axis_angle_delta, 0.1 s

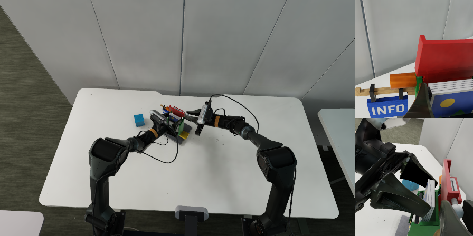R 446 -3 226, 35 89 -29, 93 -30 19, 15. L 453 66 182, 76 -62 -18, -62 -78 7, 61. Camera -80 48 1042, 53 0 -85, 4 -100 3

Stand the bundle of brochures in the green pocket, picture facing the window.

right position: 0.0 0.0 0.0; gripper: 1.5
left position: 0.0 -0.3 0.1; rotation: 0.32 0.00 -0.95 0.6; gripper: 2.1
